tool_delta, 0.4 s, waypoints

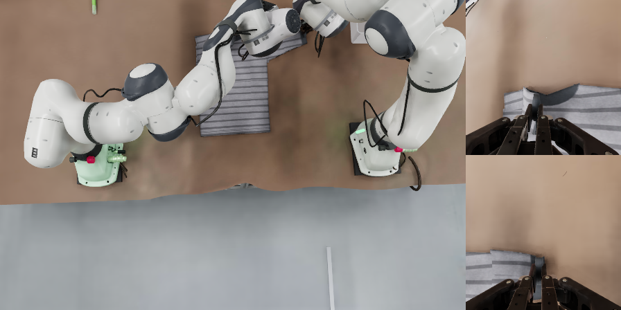R 282 1278 748, -24 96 16, 96 21 16, 11. L 4 1221 705, -48 80 35, 86 50 5, 11. Camera 1303, -1 98 18, 100 1 0

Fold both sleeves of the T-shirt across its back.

R500500501500500500489 L498499502499500500489
